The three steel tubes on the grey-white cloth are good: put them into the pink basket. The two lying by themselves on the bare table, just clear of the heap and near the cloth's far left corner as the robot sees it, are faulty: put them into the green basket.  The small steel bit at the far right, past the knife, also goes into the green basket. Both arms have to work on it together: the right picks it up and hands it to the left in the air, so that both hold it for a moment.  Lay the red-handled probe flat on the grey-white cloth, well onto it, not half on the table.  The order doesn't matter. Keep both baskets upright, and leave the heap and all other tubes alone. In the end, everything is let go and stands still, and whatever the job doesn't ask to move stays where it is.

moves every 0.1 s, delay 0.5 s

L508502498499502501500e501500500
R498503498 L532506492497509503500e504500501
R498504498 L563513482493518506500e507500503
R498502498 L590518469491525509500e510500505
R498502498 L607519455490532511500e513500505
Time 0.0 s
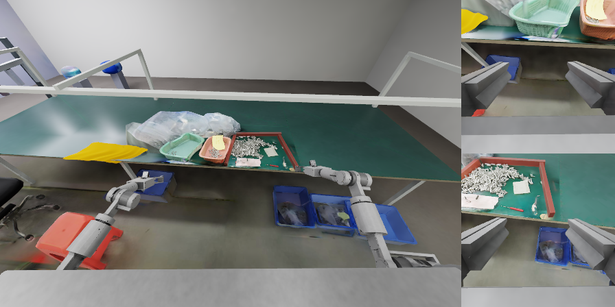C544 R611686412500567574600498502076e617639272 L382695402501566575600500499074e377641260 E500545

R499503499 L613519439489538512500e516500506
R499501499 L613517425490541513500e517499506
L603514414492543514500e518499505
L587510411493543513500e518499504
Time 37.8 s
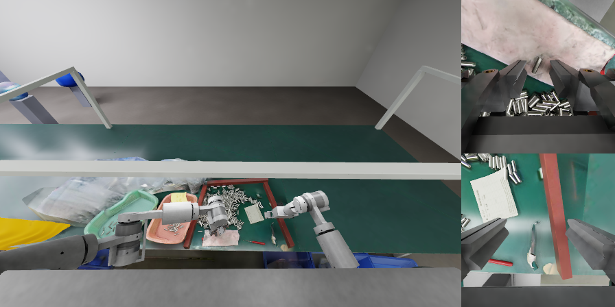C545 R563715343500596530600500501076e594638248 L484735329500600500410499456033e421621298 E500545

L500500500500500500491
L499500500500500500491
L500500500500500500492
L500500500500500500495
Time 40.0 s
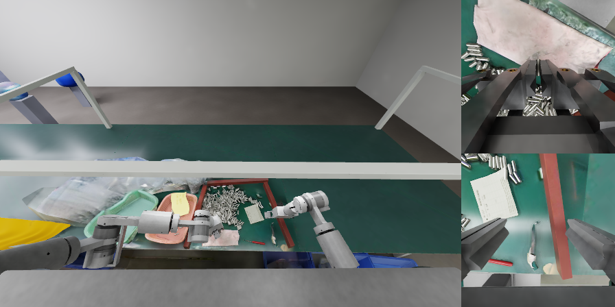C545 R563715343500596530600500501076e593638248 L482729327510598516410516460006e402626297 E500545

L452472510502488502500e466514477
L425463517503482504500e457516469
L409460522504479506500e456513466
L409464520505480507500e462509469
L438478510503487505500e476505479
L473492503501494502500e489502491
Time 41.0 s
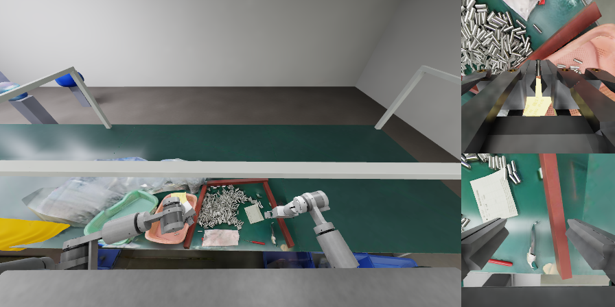C545 R563715343500596530600500501076e593638248 L442708337495597524426513433006e381633282 E500545

L485519499496495499500e491500496
L456553495488484496500e478499490
L449557493487481496500e476499488
L474526495494491498500e488499494
L496505498
hold
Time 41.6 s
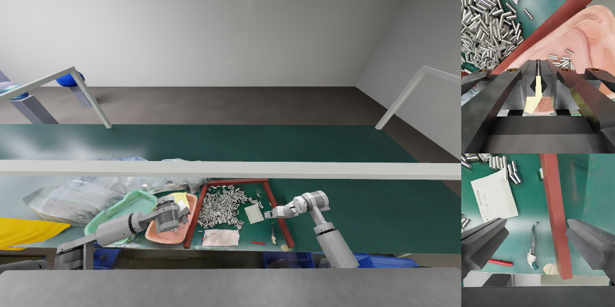C545 R563715343500596530600500501076e593638248 L438709337493597523429512430005e378633280 E500545

hold
hold
L500504501496500498500
L501508502491500496500
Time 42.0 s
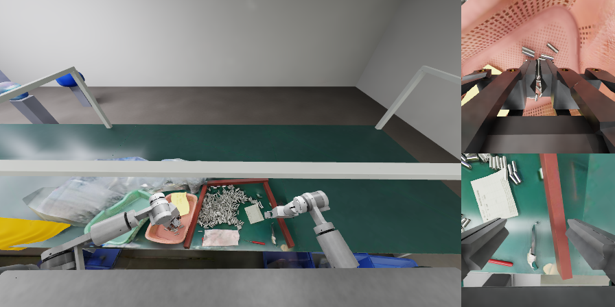C545 R563715343500596530600500501076e593638248 L422725335494599510444505418005e372633277 E500545

L501505502494500497500
L500505501498500498500
L500507500498500499500
L500506500498500499500
L500503500499500499517
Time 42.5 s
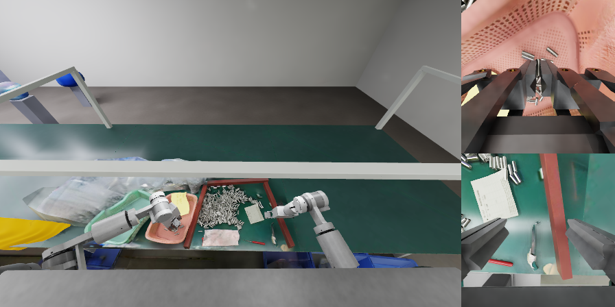C545 R563715343500596530600500501076e593638248 L423726334496600505443502418005e372633278 E500545

L501501501500500500517
L500500500500500500514
hold
hold
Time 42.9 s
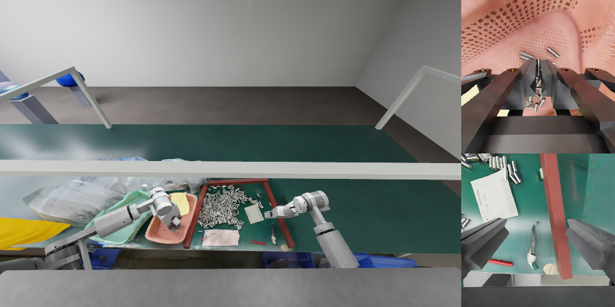C545 R563715343500596530600500501076e593638248 L423729335499600500443500418005e372632281 E500545

hold
hold
L500494500501498501530
L500489500503497502530
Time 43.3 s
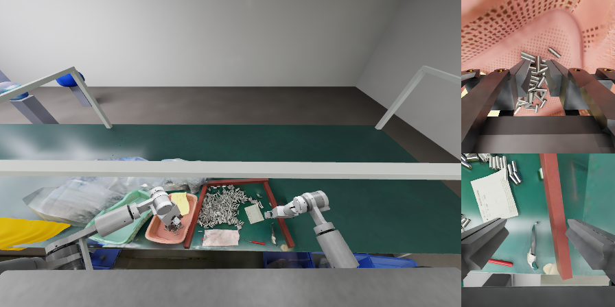C545 R563715343500596530600500501076e593638248 L423729335500600500443500418020e372632281 E500545

L499487500506495504521
L497487500508493506506
L496489500510491508500
L496491499511490509500
L499495499506495505500
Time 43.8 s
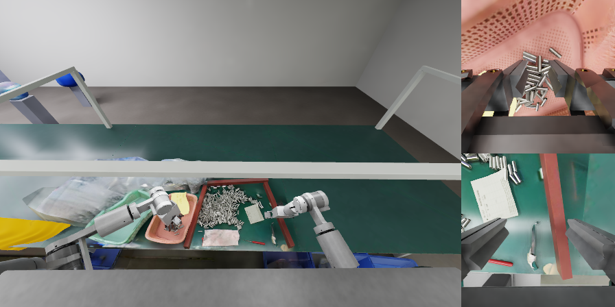C545 R563715343500596530600500501076e593638248 L423728336499600501445501417037e373632280 E500545

hold
hold
hold
hold
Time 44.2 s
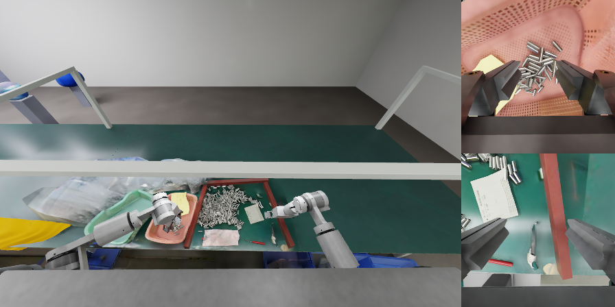C545 R563715343500596530600500501076e593638248 L422722336488598514455507411049e375634276 E500545

L531484505504501497500e513501504
L587453511510502491500e541501512
L597444511511503490500e547500514
L551469506506502495500e526499508
L510494501
hold
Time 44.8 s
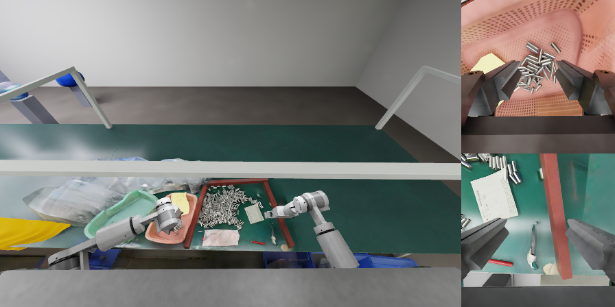C545 R563715343500596530600500501076e593638248 L424721336485597517458510410049e379635274 E500545

hold
hold
L501506499498498499500e500500501
L502521496494491497500e504499504
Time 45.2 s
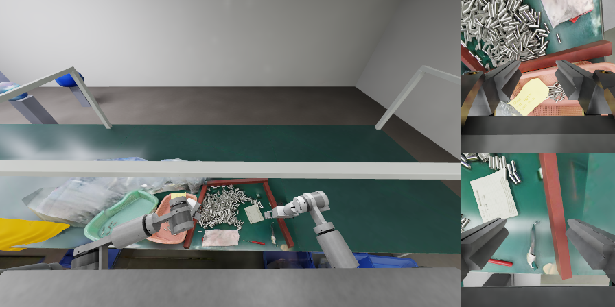C545 R563715343500596530600500501076e593638248 L452705339496596528457524413049e391635278 E500545

L504536491489484495500e509498507
L505543487486480495500e512497510
L508542484485478495500e513496511
L506535485487479496500e512497509
L505520490492486497500e507498505
L503507496497495499500e503499502
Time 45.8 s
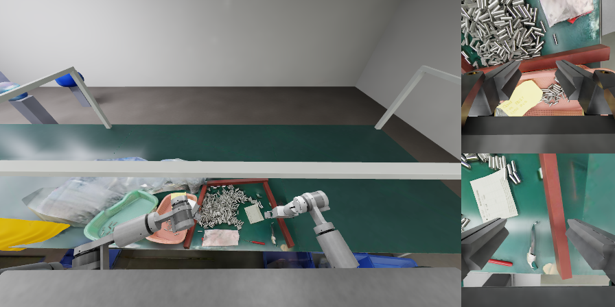C545 R563715343500596530600500501076e593638248 L451712338495598522466519408049e392635279 E500545

L502501499
hold
hold
hold
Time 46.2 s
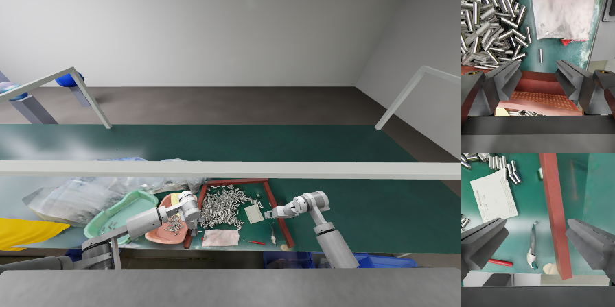C545 R563715343500596530600500501076e593638248 L453728332498600501497501400049e396634283 E500545

L502505500500500500495
L504509500500500499495
L504510499500500499495
L504510498500500500491
L503509499500500500491e499497508
L501507500500501500491e496496510
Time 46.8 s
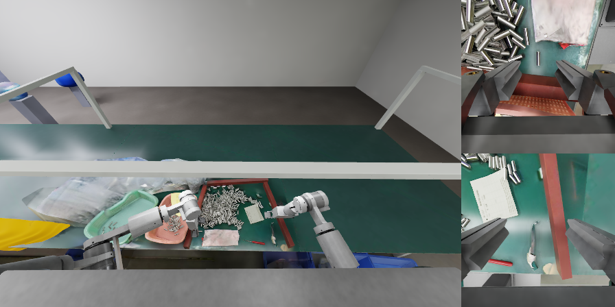C545 R563715343500596530600500501076e593638248 L454730331499600500500500400048e397633283 E500545

L501505500500501500491
L500504500500500500491
L500503500500500500491
L500504499500500500495
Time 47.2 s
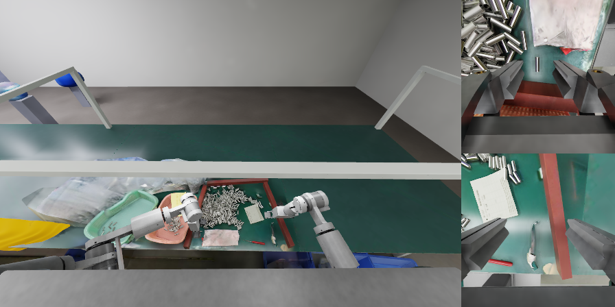C545 R563715343500596530600500501076e593638248 L456734330500600500500500400039e399633283 E500545

L500500500
hold
L499498498
L499496499
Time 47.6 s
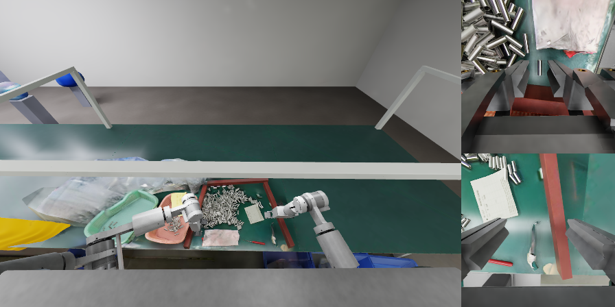C545 R563715343500596530600500501076e593638248 L456735332500600500499500400025e398632286 E500545

L500498500
hold
hold
hold
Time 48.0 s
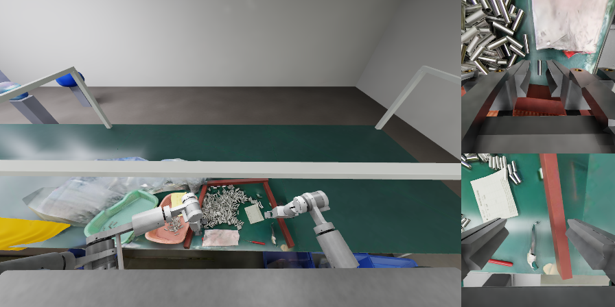C545 R563715343500596530600500501076e593638248 L456734332500600500499500400022e398632286 E500545

L498500498
L495500496
L496502498
L498505499
L500505500
L501504500e498497507
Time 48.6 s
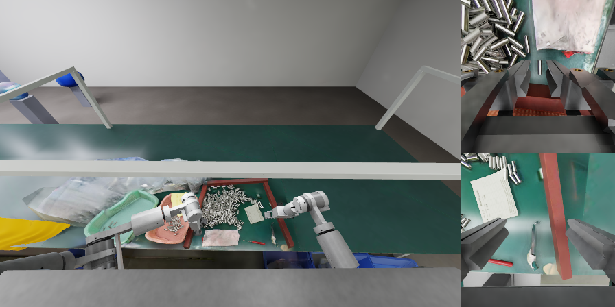C545 R563715343500596530600500501076e593638248 L456733332500600500499500400022e397632286 E500545

L500503500e497496508
L499502500
L500500501500500500495
L501500500500500500495
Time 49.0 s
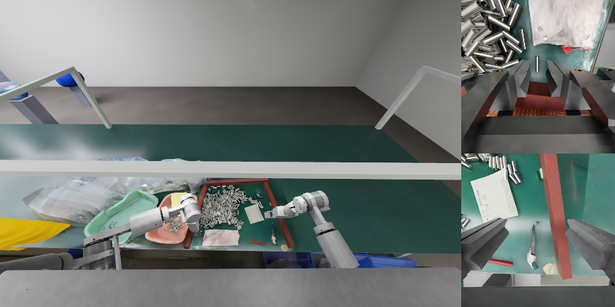C545 R563715343500596530600500501076e593638248 L455734331500600500500500400022e396633285 E500545

L501500500500500500491
L500500500500500500492
L500500500500500500493
L500500500500500500495
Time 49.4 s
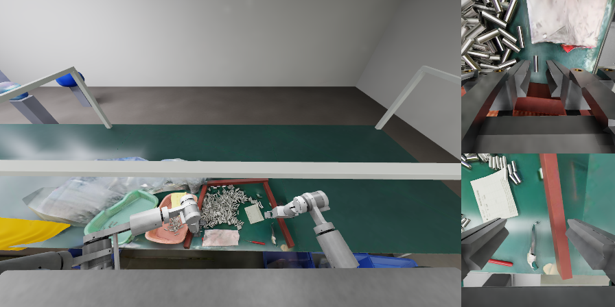C545 R563715343500596530600500501076e593638248 L454736330500600500499500400021e395632287 E500545

L500500500500500500495
L500500500500500500495
L500500500500500500495
L500500500500500500495
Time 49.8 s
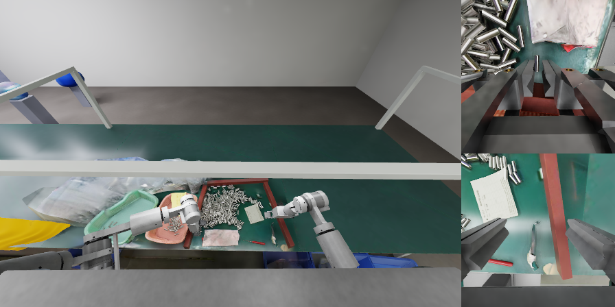C545 R563715343500596530600500501076e593638248 L454736330500600500499500400010e395632287 E500545

L500500500500500500495
L500497500500500500506
L500494500
L500490500
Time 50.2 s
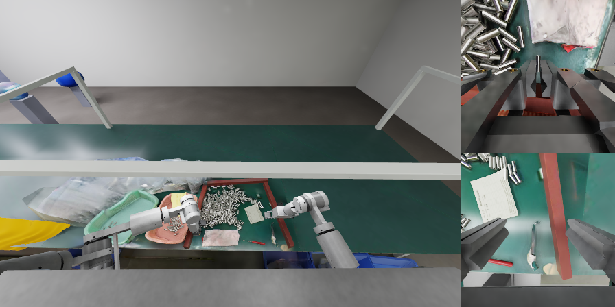C545 R563715343500596530600500501076e593638248 L454736330500600500499500400005e395632287 E500545

L500488500
L499488500501501498500
L500488501501501497500e486498503
L498488500500500497500e486498504
L497487501501501497500
L498488500501501497500
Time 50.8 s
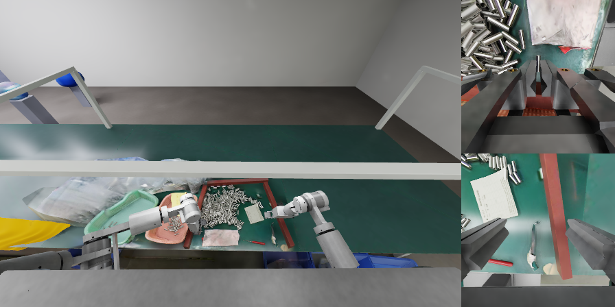C545 R563715343500596530600500501076e593638248 L455733330500600500499500400005e394632287 E500545

L498488499501501497500
L498488500501501496500
L498488500501501495500
L497488500502501494500
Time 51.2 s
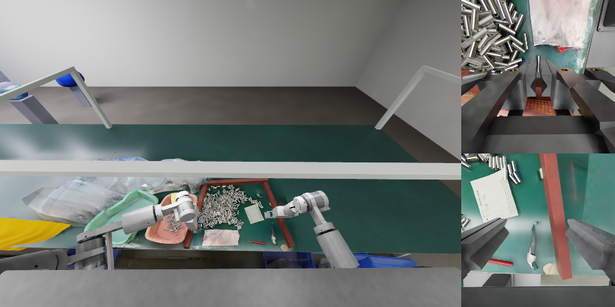C545 R563715343500596530600500501076e593638248 L455727331505600501498501400005e389632287 E500545

L496489499502502494500
L496489499501502494500
L496489500502501493500
L496488500502502492500
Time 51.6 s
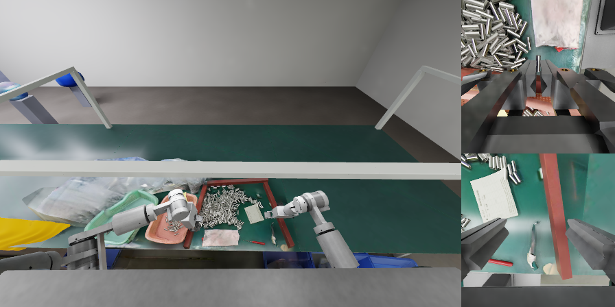C545 R563715343500596530600500501076e593638248 L454722331510599503497503400005e383632286 E500545

L494489499502502491500
L494489500503502490500
L493490499503502490500
L491491499503502489500
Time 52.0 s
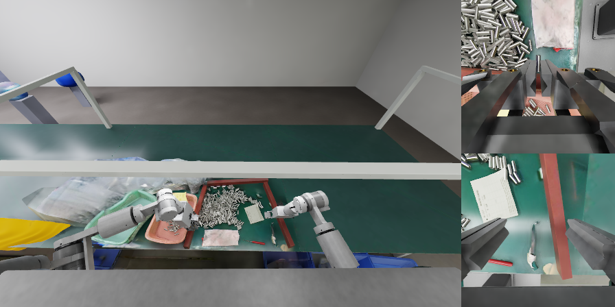C545 R563715343500596530600500501076e593638248 L453717331520598505494506400005e375632282 E500545

L491491499503503489500
L494495499501501494500
L498499499
hold
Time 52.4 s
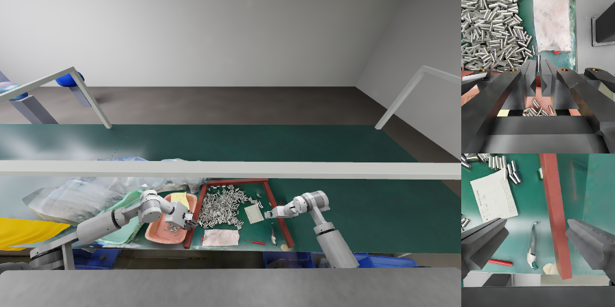C545 R563715343500596530600500501076e593638248 L451712331533594508492512401005e363631277 E500545

hold
hold
L456506513504499506500e483494489
L356510536514497522500e448478466
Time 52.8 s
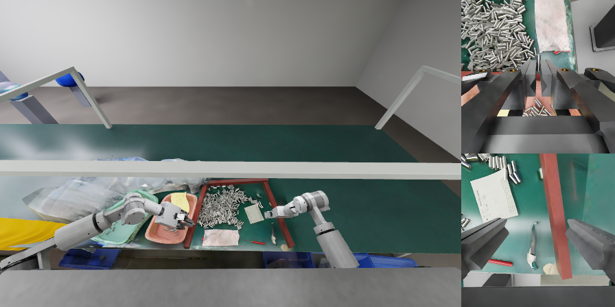C545 R563715343500596530600500501076e593638248 L448710331544589510491516402005e352628270 E500545

L381507527511497518500e458481473
L359493520510499523500e455472469
L399490515508500517500e468479479
L413488510505499516500e475480483
L455491505503501508500e487489491
L484497502501500503500
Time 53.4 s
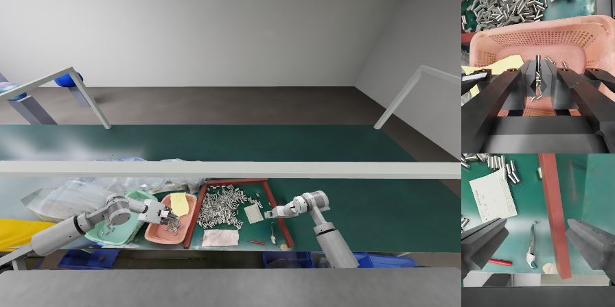C545 R563715343500596530600500501076e593638248 L416712339529593521490525404005e342623264 E500545

L501501499
hold
hold
hold
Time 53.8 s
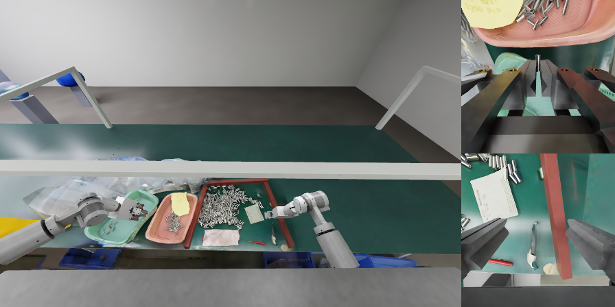C545 R563715342500596529600500501076e593638248 L377707345507595531483531407005e331616256 E500545

L482510501498497503500e508508497
L446535491491491510500e527524493
L430555467483487513500e542533492
L454546458484489508500e537526493
L486519479493495503500e516511497
L499503497
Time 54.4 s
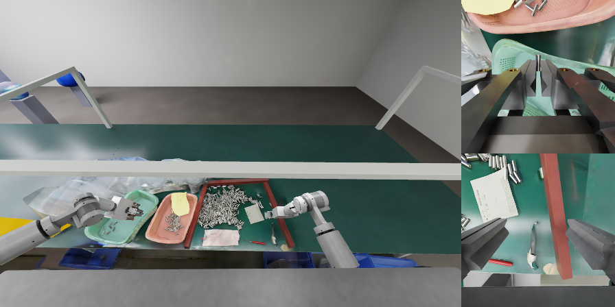C545 R563715342500596529600500501076e593638248 L373708345504595530483530406005e331616255 E500545

hold
hold
hold
hold
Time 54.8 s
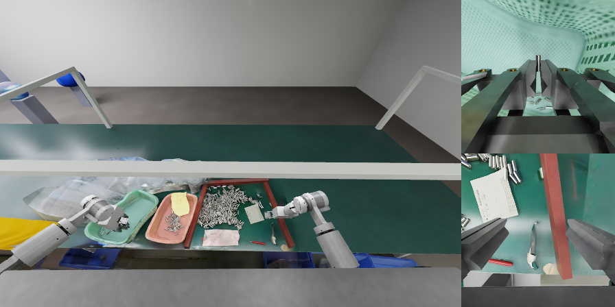C545 R563715342500596529600500501076e594638248 L352726333488599511494510401005e343625252 E500545

L498504500496502495500
L497508500491504490500
L497510502492503491500
L500510503495501494500
L500505502498500497517
L500501501500500499517
